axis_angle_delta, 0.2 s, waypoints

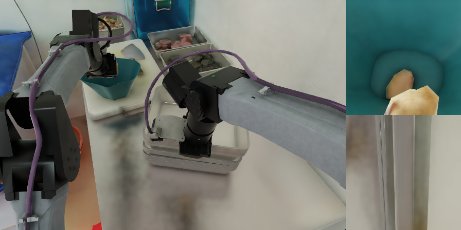R 366 13 131, 28 9 -96, 96 -13 26, 10. L 628 269 172, 71 5 -70, 7 -100 0, 30. Camera 20 52 595, 70 1 -71, 1 -100 0

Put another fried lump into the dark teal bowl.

right position: 0.0 0.0 -1.3; rotation: 0.50 -0.86 0.10 1.9; gripper: 5.0
left position: 2.1 0.0 -3.5; rotation: 0.11 -0.47 -0.87 0.6; gripper: 2.7
